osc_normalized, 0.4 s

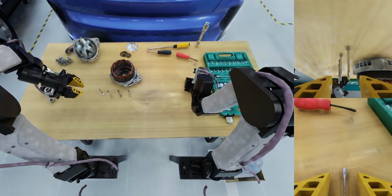R 418 -244 12, 86 -16 -48, -19 -98 -1, 30. L 313 311 89, 8 -62 -78, 99 15 -2, 31. Camera 59 5 557, 41 0 -91, 1 -100 0

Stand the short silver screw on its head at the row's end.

[-0.005, -0.002, -0.001, -0.007, 0.003, 0.004, 0.61, 0.000, 0.000, 0.000, 0.000, 0.000, 0.000, 0.33]
